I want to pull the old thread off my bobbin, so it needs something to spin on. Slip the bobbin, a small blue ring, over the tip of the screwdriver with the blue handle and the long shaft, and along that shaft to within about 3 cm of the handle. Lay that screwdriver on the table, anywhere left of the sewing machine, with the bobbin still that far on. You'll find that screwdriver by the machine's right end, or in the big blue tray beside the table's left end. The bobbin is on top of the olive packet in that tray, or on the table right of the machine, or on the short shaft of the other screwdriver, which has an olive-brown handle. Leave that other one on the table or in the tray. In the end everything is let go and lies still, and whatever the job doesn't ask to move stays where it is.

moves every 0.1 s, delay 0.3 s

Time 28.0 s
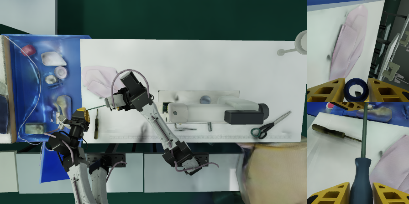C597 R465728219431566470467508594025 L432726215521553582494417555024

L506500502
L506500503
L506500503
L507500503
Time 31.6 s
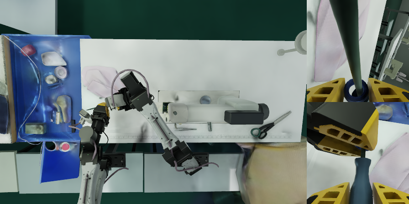C597 R465729219432566470467509594025 L455729220521554582493417556024

R499497500 L499502501500498500490
R499497500 L498499501
R499497500 L498496500501499501490
R499497500 L498496500
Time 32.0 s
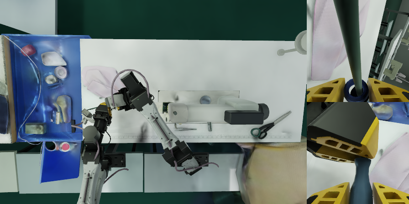C597 R465729219431566470467509594025 L457729221521554582492417556024

R500498501 L498497501
hold
hold
hold
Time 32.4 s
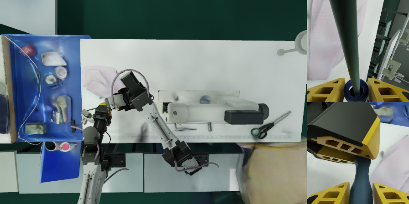C597 R465728219431565469467509594025 L457727221520552583492417555024

hold
hold
hold
hold
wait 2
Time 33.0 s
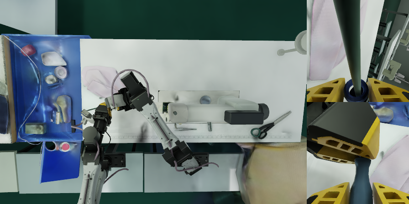C597 R465728219431565469467509594025 L457728221520553583492417555024

hold
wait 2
L500498501
L500498501
L500498501
